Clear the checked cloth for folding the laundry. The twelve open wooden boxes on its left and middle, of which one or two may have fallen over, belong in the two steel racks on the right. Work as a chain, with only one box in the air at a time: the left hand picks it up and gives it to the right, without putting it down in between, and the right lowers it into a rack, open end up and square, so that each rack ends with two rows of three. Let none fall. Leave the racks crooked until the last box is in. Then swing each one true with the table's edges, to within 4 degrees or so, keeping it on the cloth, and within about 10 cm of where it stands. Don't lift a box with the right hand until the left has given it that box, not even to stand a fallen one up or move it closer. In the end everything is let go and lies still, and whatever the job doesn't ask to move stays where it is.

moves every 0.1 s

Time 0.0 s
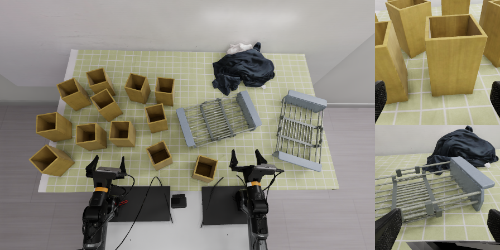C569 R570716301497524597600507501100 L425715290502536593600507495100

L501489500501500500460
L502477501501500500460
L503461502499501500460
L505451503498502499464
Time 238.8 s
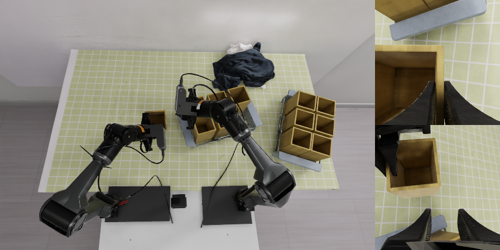C569 R498681331442574535505461592030 L475699318539586532509531405006

R489505500500497500500 L515488505506506500495
R491505500 L513488506506505499495
R492503502 L512488506506504499495
R492501503501498501500 L512489505506504499495
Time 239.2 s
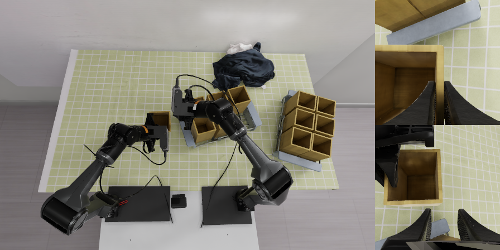C569 R495683331442575532502462592030 L479699317540586530503532405006

R492501503 L512489505506504499495
R493500503 L510488506506503499495
R495499501 L507488507506502499495
R496498501 L505488508506501499495
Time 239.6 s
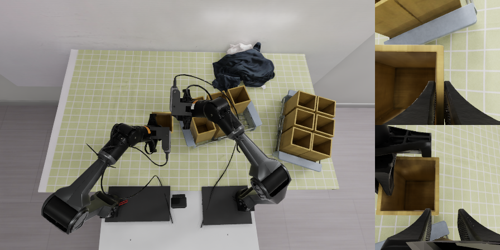C569 R494684332442575532501462592030 L481699316540587530500533405006

R497497501 L504488508505501498495
R498497501 L504488508505501498495
R498498501 L504488508505500498495
R498498500 L503490506504500498495
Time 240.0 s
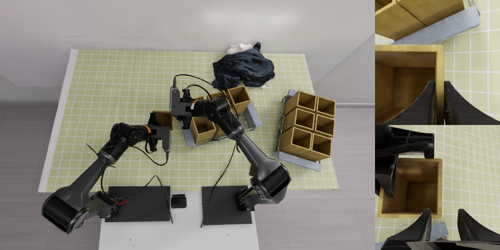C569 R493684332442575532501461592030 L482697318541585532500535406006

L501494504
L500497502
hold
hold
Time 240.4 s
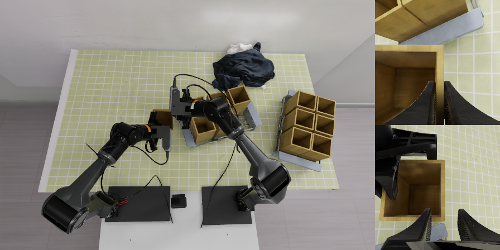C569 R493684332441574532501461592030 L482696318542585533499537407006

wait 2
R491504501
R482509503
R484508503
R486510506
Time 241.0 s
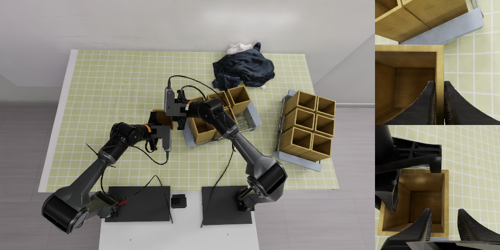C569 R488686332441574531500461592030 L482696318542585533499537407006

R489510507
R489510508
R490509506
R492507506
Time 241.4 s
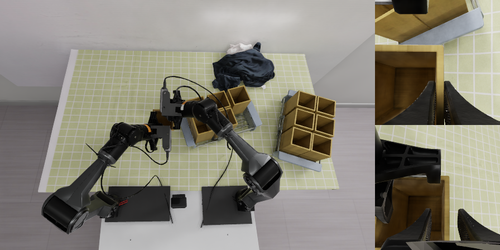C569 R484690333441574531500461592030 L482696318542585533499537407006

R494506505
R494505505
R494505505
R496504504
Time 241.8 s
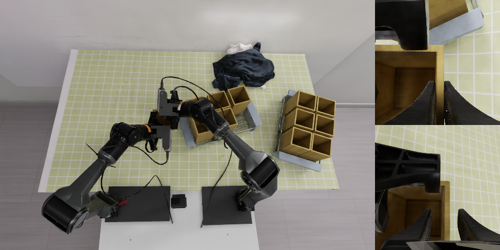C569 R482692334441574531500461592030 L482696318542585533499537407006

R497503504
R497503503
R498502503
R499501502
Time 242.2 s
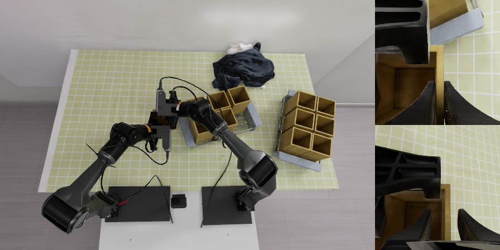C569 R481693335441574531500461592030 L482696318542585533499537407006

R501500502
R501500502
R501500502
R501500502
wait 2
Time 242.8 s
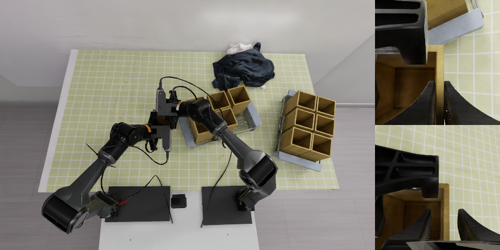C569 R481693335441574532500461592030 L482696318542585533499537407006

hold
hold
hold
R500500500500500501470
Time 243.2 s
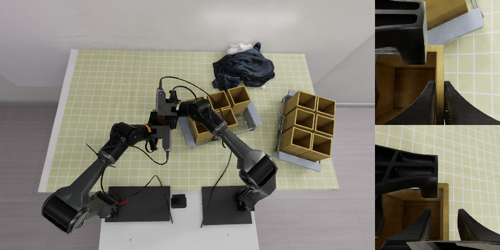C569 R481693335441574532501461592023 L482696318542585533499537407006

R500500500500500501470
R500500500500500500486
R500500499500500500495
R500500499500500500495
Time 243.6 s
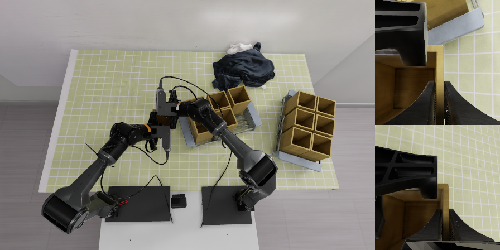C569 R481693335441574532501461592006 L482696318542585533499537407006

R501500500500500500495
L500500500500500500525
L500500500500500500525
L500501499499500500517
R500497500 L499506497
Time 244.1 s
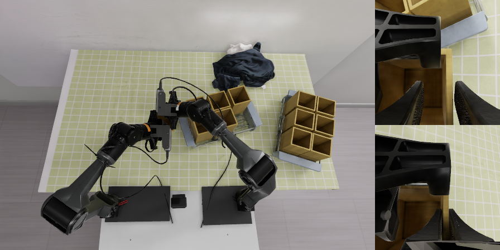C569 R481694335442575531501462592006 L483694319543583535499539408029

R500495500 L499507497497500502500
R500495500 L499507497
R500496500 L499506498
R503503504 L496501496
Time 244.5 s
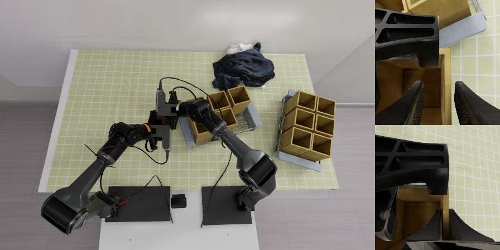C569 R481694335442575531500462592006 L483695319543584534500538408029

R507511508 L494496495
R506500520502503505495 L490487493
R504486532503507509495 L487478491
R509471532503510510495 L485478491501497499500
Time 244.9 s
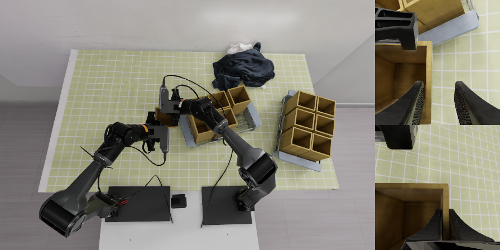C569 R483694340440572534504460592006 L480691316542585532499536407029

R514463527502511509495 L485483492500494497500
R519461521501511508495 L485487494499493496500
R523460513500511507495 L486492495498492496500
R527460506499511506495 L488496494497492496500
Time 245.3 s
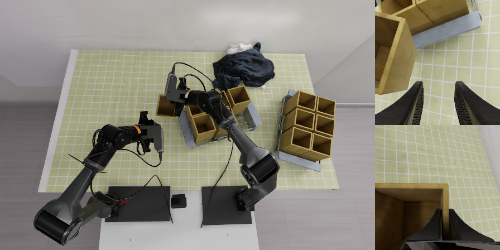C569 R487684347438567542519460590006 L476686315543583536508536407029

R530459503499512506495 L489497493497492496500
R534461501499512505495 L490497494497491495540
R537465500499513504495 L491497494497491495540
R539468499499513503495 L491497494497491495540
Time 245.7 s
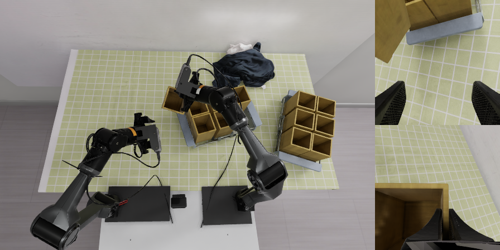C569 R497672348441565549532463587006 L472685313543582538518534408070

R542474498499513503495 L492498495497492495537
R544478498499513502495 L492498495497492495524
R545482498498513502495 L492498495497492495509
R546488497497513501495 L492498496497491495500
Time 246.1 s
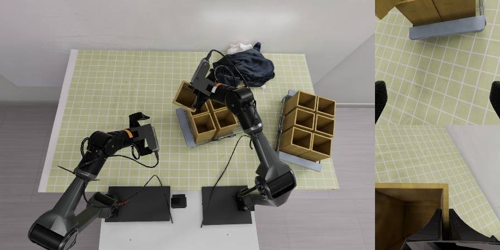C569 R511665348447563556545464582006 L470684312544580540528530409099

R547493496497513501495 L492499496497491495500
R547495496497512501495 L493499496497491495500
R547496496497512500495 L493499496498491494500
R547497496497513500495 L493498497498491494500
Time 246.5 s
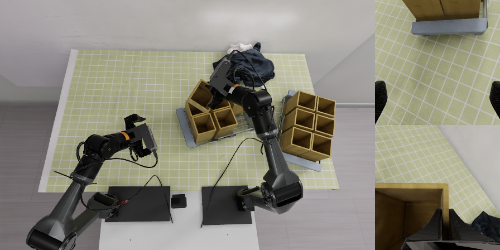C569 R526662347455565561555466576006 L467684310544580542538526411099

R546497495497513501495 L493498498498491494500
R547499494497513501495 L493497499499491494500
R547501494497513500495 L493497499499491494500
R546502494497513501495 L494497499499491495500
